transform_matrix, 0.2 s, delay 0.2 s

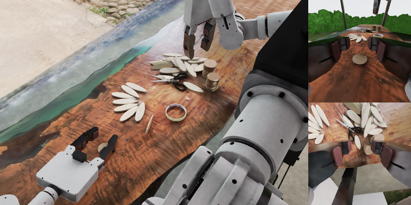R 425 -274 181, 1 0 -100, -32 -95 -1, 75. L 509 218 63, 18 -96 -21, -98 -17 -3, 72. Camera -55 689 1021, 40 -55 -74, -81 -59 0
right matrix: 0.947 -0.322 0.007 0.425 -0.322 -0.947 0.003 -0.274 0.006 -0.005 -1.000 0.181; gripper: 0.075
left matrix: 0.008 -0.984 0.177 0.509 -0.213 -0.175 -0.961 0.218 0.977 -0.030 -0.212 0.063; gripper: 0.072

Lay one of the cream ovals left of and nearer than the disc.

right matrix: 0.946 -0.323 0.007 0.425 -0.323 -0.947 0.003 -0.274 0.006 -0.005 -1.000 0.181
left matrix: 0.012 -0.984 0.177 0.508 -0.214 -0.175 -0.961 0.219 0.977 -0.027 -0.212 0.062; gripper: 0.073
